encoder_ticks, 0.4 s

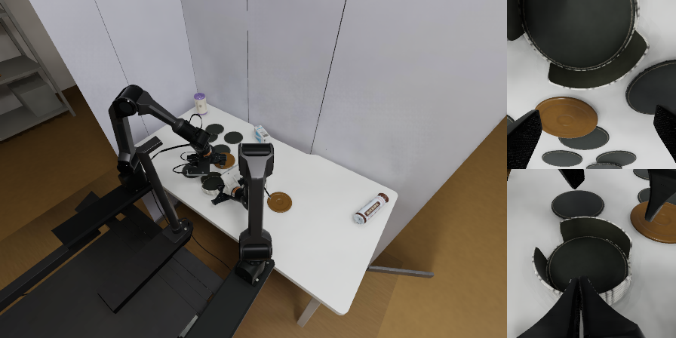R joints 35 118 -25 -41 -61 -3, 182 11 48, 12 87 -48, 99 -14 -1, 0. L joints -54 100 -53 30 49 69, 235 111 78, 27 18 -95, -59 81 -1, 99. Camera -265 -489 890, 54 39 -74, 59 -81 0
2452,3388,1768,1585,1352,2009,0,1433,3190,1444,2388,2609,2828,99

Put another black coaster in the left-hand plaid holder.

2450,3386,1766,1590,1367,2006,0,1662,3115,1523,2185,2541,3114,100
